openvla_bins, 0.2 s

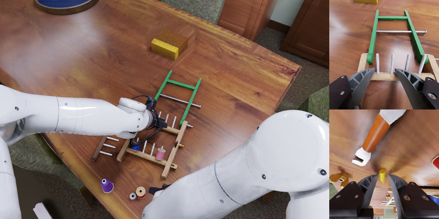R 37 273 776, 13 13 98, -96 -22 16, 22. L -42 40 920, 21 5 98, 93 29 -22, 46. Camera 804, 0 -59 -81

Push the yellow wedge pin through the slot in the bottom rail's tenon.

128 128 128 130 128 127 69 128 128 128 128 128 128 141
